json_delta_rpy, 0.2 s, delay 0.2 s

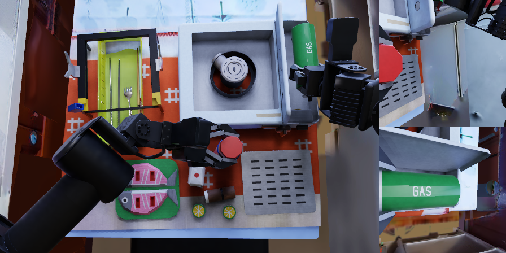R 498 -245 130, 54 2 -84, 3 -100 0, 52. L 311 -59 173, -7 -86 -50, -99 10 -3, 47. Camera 230 11 843, 19 2 -98, 1 -100 -2

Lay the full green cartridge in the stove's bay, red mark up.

{"right": {"position": {"x": 0.4, "y": 1.0, "z": -18.2}, "grip": 0.11}, "left": {"position": {"x": 0.9, "y": 0.1, "z": 0.8}, "rotation": {"roll": 0.1, "pitch": -0.1, "yaw": 0.1}, "grip": 0.64}}
